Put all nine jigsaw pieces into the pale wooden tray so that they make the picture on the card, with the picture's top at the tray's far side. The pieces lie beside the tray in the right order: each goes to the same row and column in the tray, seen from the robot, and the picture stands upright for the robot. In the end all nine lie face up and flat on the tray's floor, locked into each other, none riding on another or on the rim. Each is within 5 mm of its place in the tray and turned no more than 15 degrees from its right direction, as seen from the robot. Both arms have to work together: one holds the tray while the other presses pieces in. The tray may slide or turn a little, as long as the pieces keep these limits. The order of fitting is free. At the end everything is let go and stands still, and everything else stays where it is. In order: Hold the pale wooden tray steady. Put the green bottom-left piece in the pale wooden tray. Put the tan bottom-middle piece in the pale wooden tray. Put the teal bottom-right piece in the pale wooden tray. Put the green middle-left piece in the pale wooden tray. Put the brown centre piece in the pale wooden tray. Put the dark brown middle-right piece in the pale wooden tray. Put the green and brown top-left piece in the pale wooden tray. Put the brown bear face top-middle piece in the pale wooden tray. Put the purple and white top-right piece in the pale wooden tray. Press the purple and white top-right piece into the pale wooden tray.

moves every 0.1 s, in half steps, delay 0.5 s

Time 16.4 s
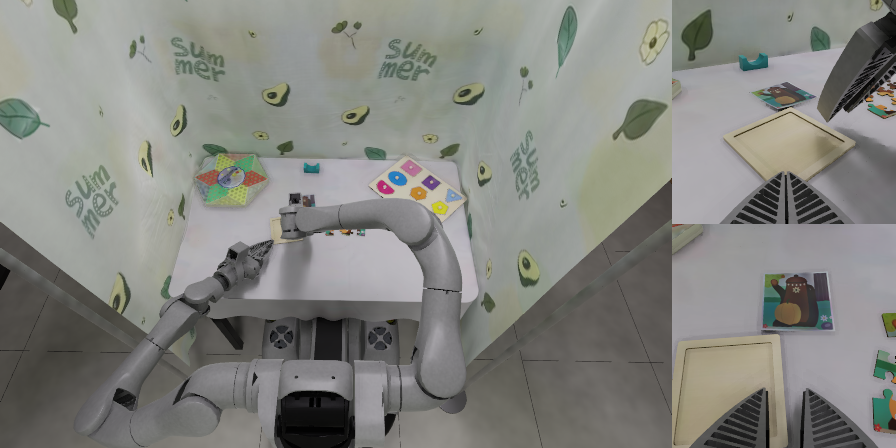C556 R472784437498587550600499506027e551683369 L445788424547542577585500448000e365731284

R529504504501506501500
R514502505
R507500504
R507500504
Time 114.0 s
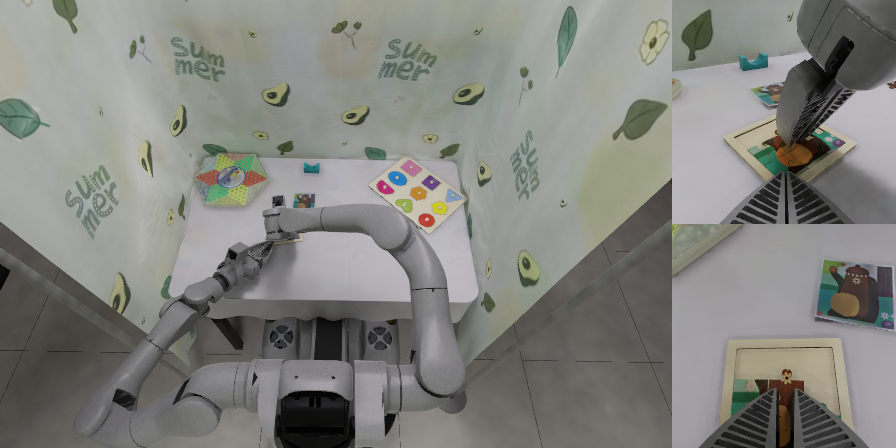C556 R455789438494587549599500512010e539691370 L445788424547542577585500447000e365731284

R523482502
R544482502
R577476508500504500500
R598474514503506500500
R613476519503508500500
R618482518501508501500
R621484518501508501500
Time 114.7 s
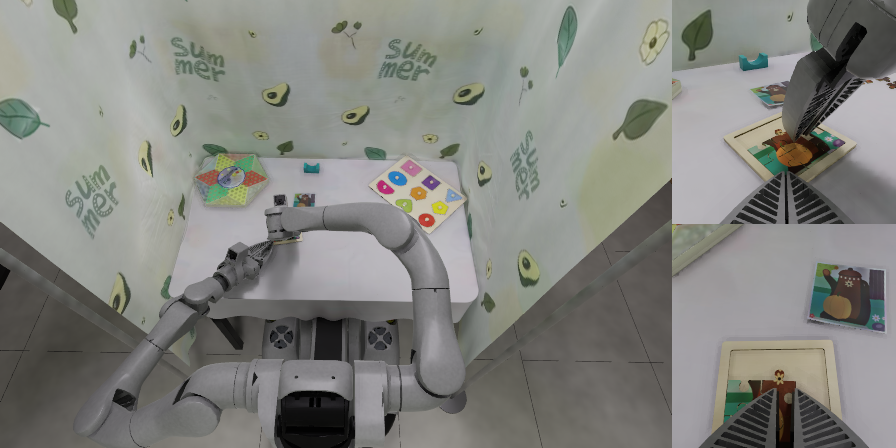C556 R458787438494587549599500513010e542689370 L445788424547542577585500447000e365731284

R621486518501508501500
R620490517501508501500
R620494514501508501500
R607500510501508501500
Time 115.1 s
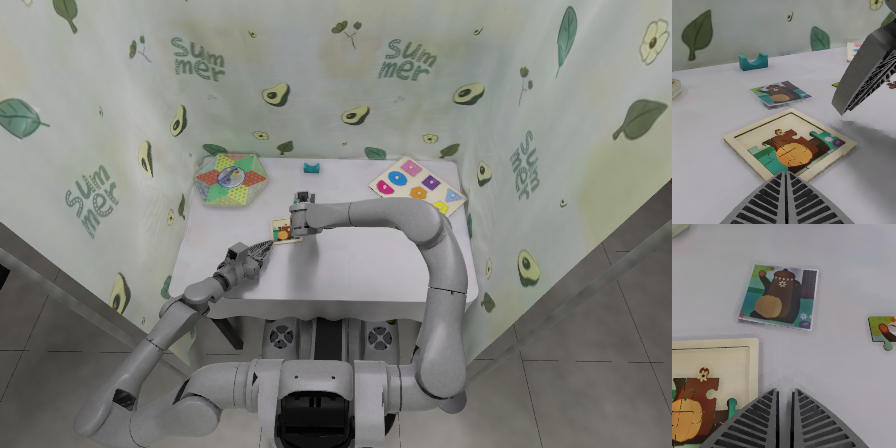C556 R478785439497587549600499509010e557684368 L445788424547542577585500447000e365731284

R594506510500506503500
R567506507
R547504505500504500500e520490483
R521500503e504488493
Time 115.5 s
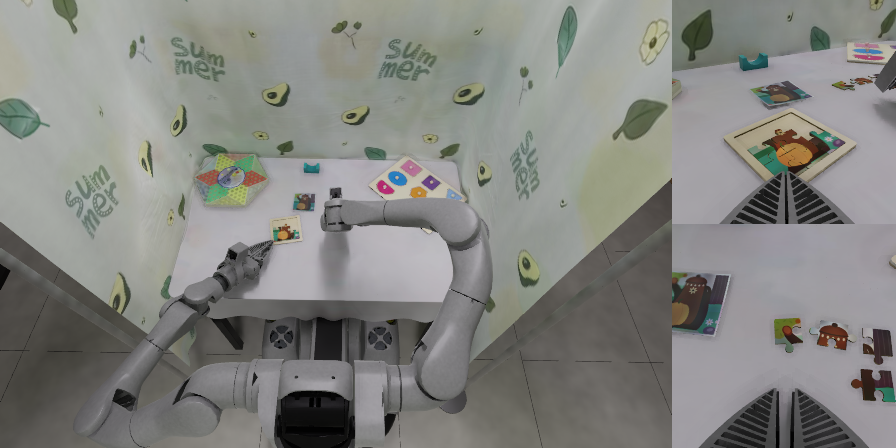C556 R503785442499587550600499504010e575681363 L445788424547542577585500447000e365731284

R502492504
R496492502
R497494500
R497494500
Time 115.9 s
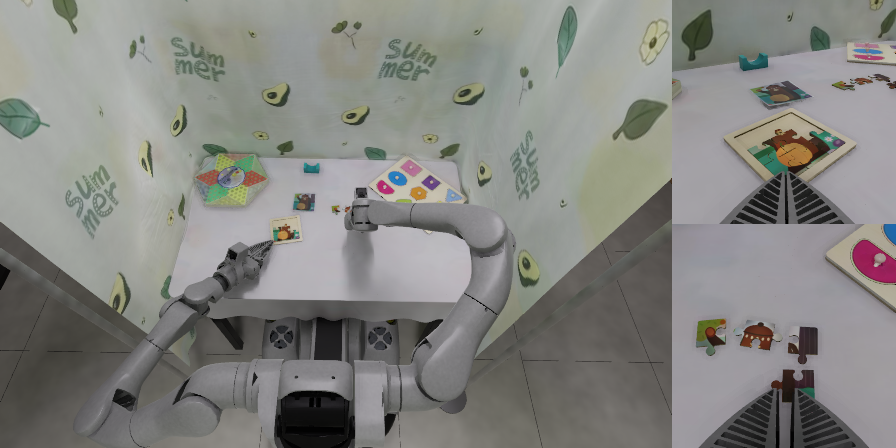C556 R520787444501587550600499500010e586681358 L445788424547542577585500447000e365731284

R499496501
hold
hold
R499502507500500500523
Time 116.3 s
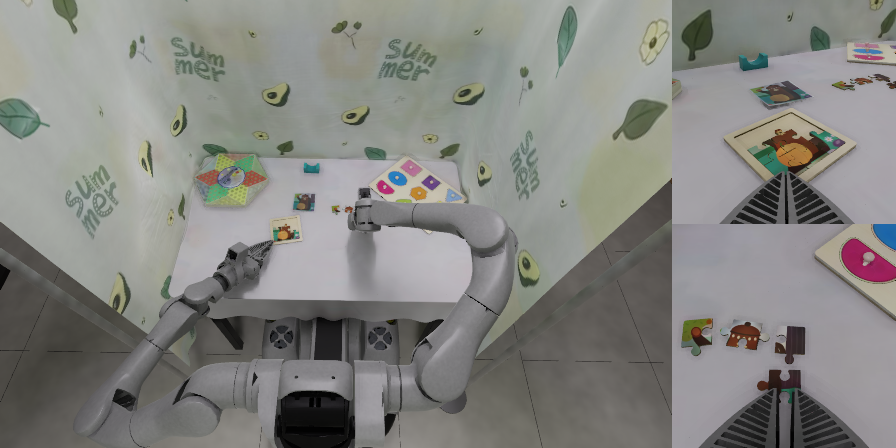C556 R522787444501587550600499499010e586680357 L445788424547542577585500447000e365731284

R499506513500500500523
R498510509500498500512
R496512504
R499510504
R500510503
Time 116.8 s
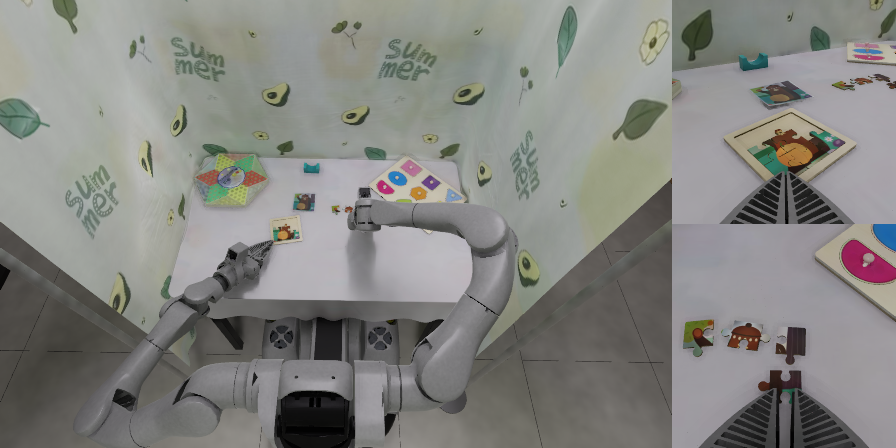C556 R522787444501587550600499499015e586680357 L445788424547542577585500447000e365731284

R500508500e492492503
R500508497e492490503
R501502501
R501504501
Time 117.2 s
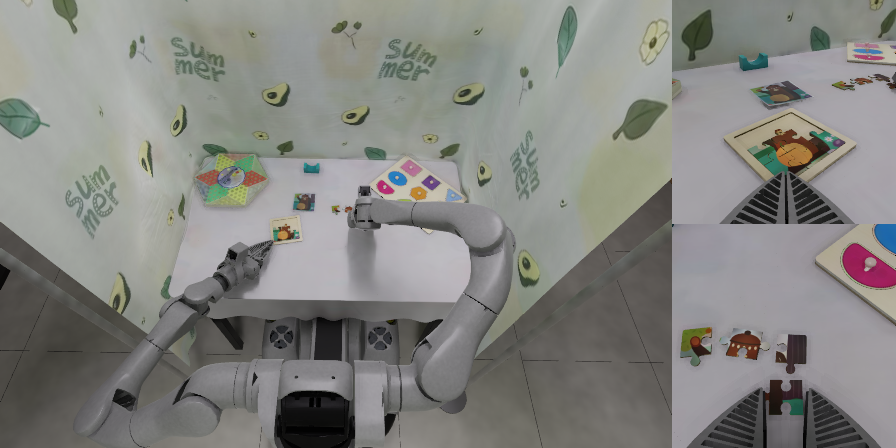C556 R522788446501586550600500499031e586680358 L445788424547542577585500447000e365731284

R503504500
R504504498
R504504498
R503504500
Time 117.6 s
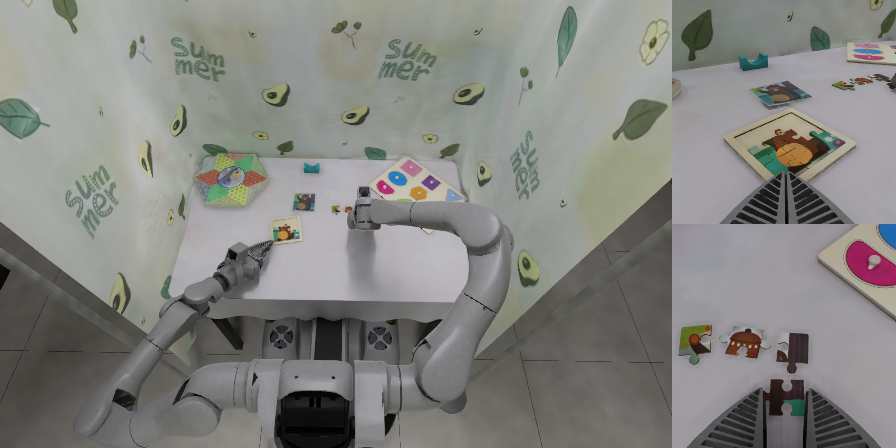C556 R522789447501586550600500500031e585680358 L445788424547542577585500447000e365731284

hold
hold
hold
hold
R501502499
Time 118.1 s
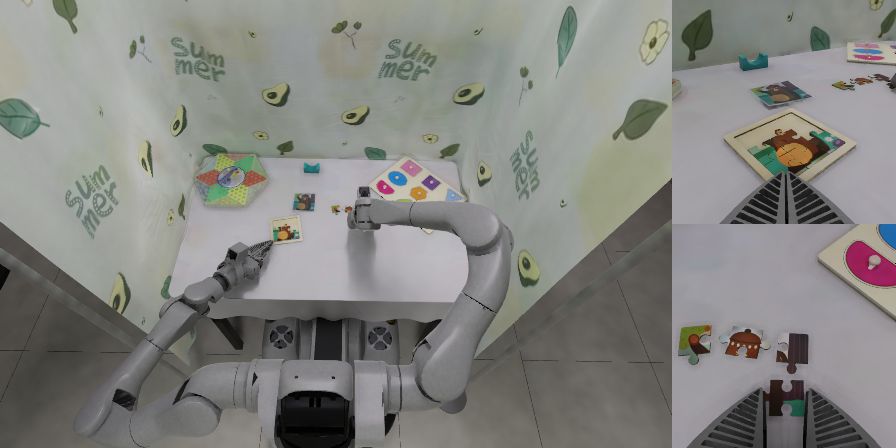C556 R522789447501586550600499500031e584679358 L445788424547542577585500447000e365731284

R500502500
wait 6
R499502499500500500495
R499502499500500500495
R500502500500500500494
R503502500499500499494
R503500497499500499495
R501500496499500499494
R498500496500500500495
R498500496500500500495
R498500496499500501507
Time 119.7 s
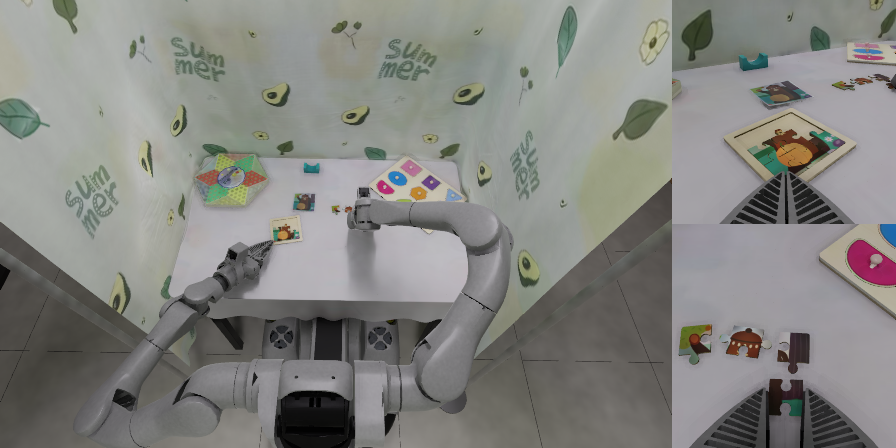C556 R522789447500586550600500499024e584680358 L445788424547542577585500447000e365731284

hold
hold
hold
hold
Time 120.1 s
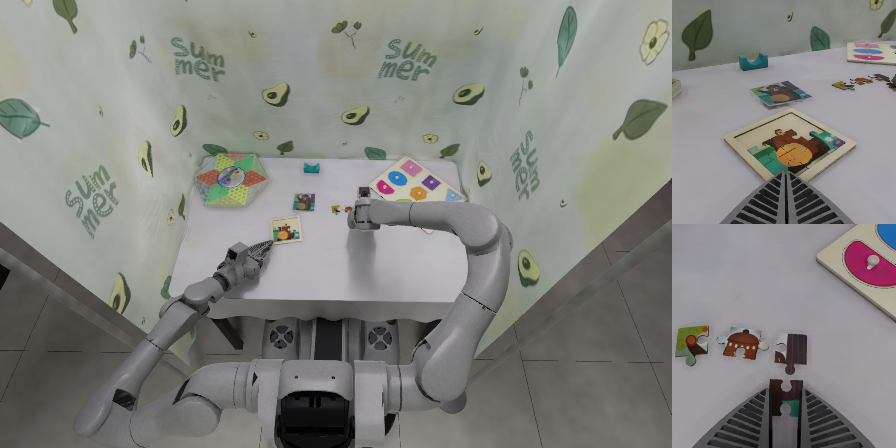C556 R522789447501586550600499499021e584680358 L445788424547542577585500447000e365731284

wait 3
R498500496500500500514
R498500496500500500505
hold
R496500499
hold
hold
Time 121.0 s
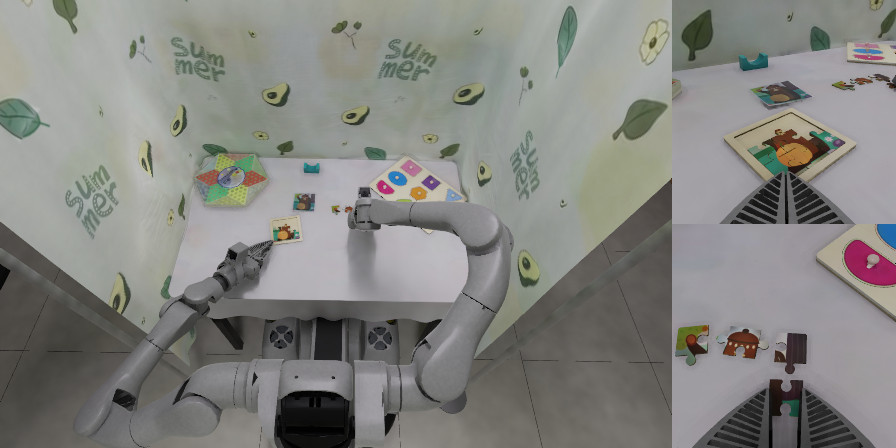C556 R522789447501586550600499499023e585680358 L445788424547542577585500447000e365731284

hold
hold
R499500499500500500495
R499500499500500500495
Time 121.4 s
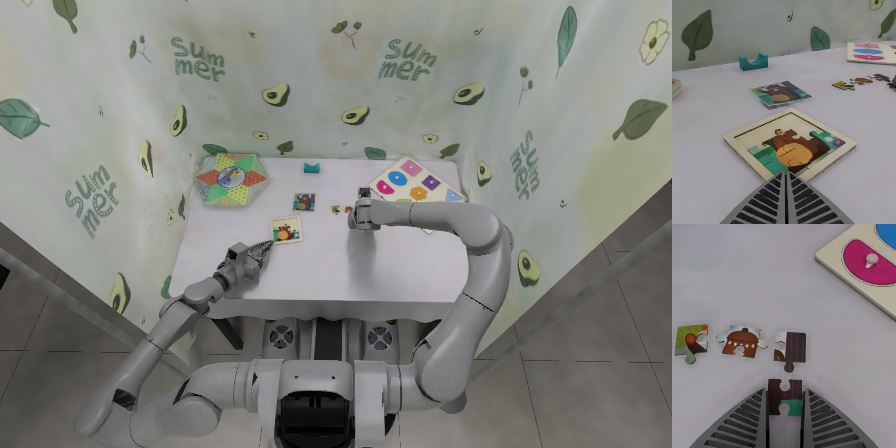C556 R522789446501586550600499499026e585680358 L445788424547542577585500447000e365731284

R500500500500500500494
R500500500500500500494
R501500501500500500495
R501500501500500500495
R500500500500500500507
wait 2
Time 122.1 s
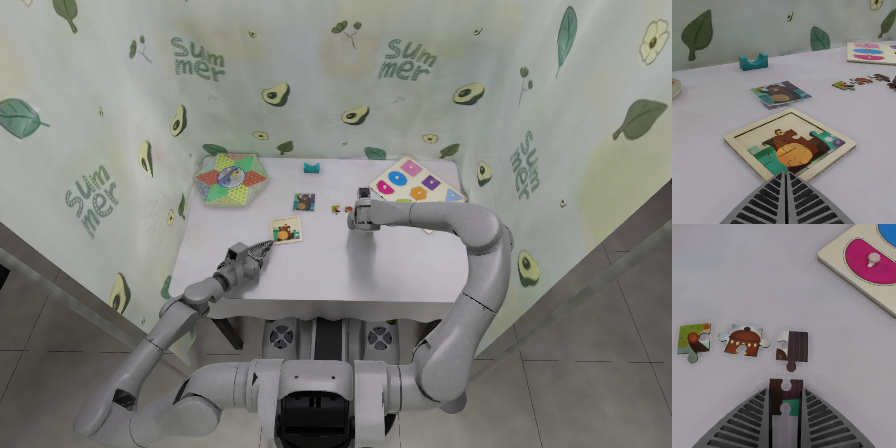C556 R522789446501586550600500499022e585680358 L445788424547542577585500447000e365731284

hold
R500492500
R500486500
R477474498
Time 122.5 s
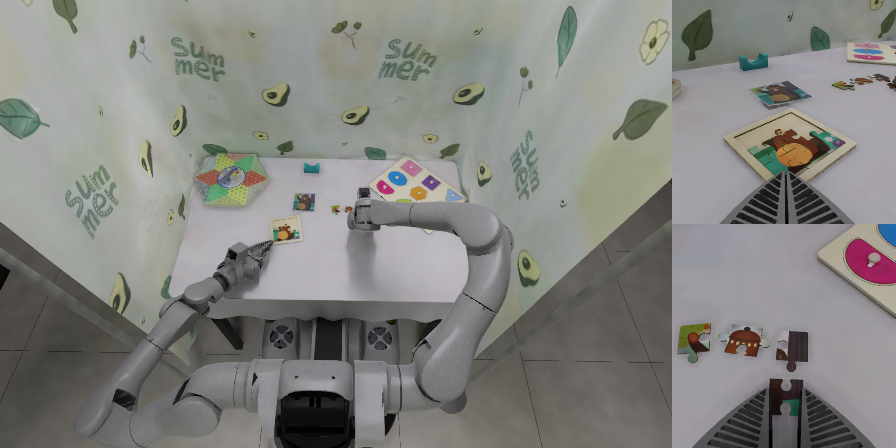C556 R522789446501586550600500499022e585680358 L445788424547542577585500447000e365731284

R453464498500498500500
R415468496501492499500
R391478493503488500500
R372492486503486500500
R369498486501488499500
